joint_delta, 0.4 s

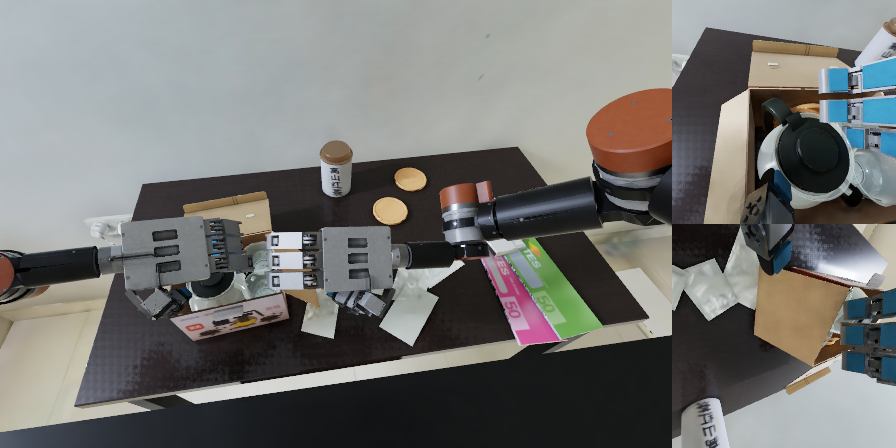R joints -18 97 -40 -52 64 -56 -7, 426 -5 126, 49 25 -83, -42 -77 -48, 82, tips -100 -50 144, -126 -150 145, -97 -164 142, -71 -183 139. L joints -128 -51 -36 101 -107 -35 -93, 456 207 132, 42 25 -87, 61 -79 7, 53, tips -101 53 142, -122 151 144, -71 128 132, -42 138 125. Torso joints 505. Base. Head -8 52. Camera 129 -9 682, 61 -8 -79, -13 -99 0

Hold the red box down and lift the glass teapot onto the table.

R498503499503500504501501t500501500i500500500m500500500r500500500 L468516506525508500448497m500501500r500501500 B500500498 E501500
